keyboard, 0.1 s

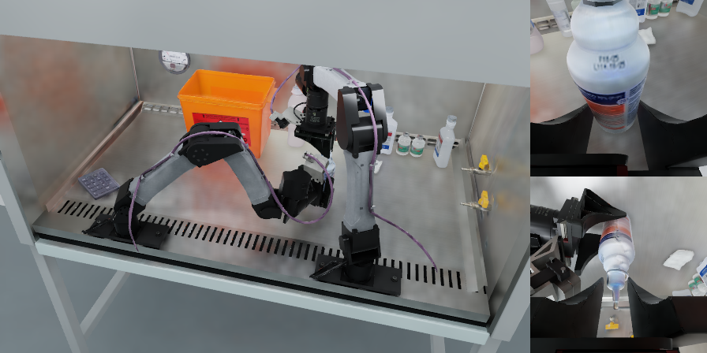R 172 751 1021, 1 100 -2, 33 1 94, 32. L 174 878 1020, 58 9 81, 81 2 -59, 57. Camera 907, 0 64 77, 100 0 0

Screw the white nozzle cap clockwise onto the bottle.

R> x1 L> x13
